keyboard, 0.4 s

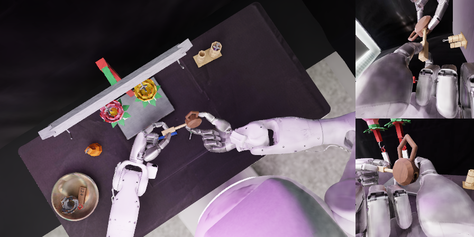R 61 870 57, -83 -37 42, 56 -56 61, 53, tips -58 -63 198, -55 -129 199, -27 -77 97, -7 -80 91, 11 -88 81. L -31 876 25, 92 0 40, -36 43 83, 11, tips -44 85 189, -45 104 190, -27 77 97, -6 80 92, 12 87 83. Camera 1045, 0 100 8, 100 0 0

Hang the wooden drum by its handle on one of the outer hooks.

R> x20 L> d5 r1 w2 x11
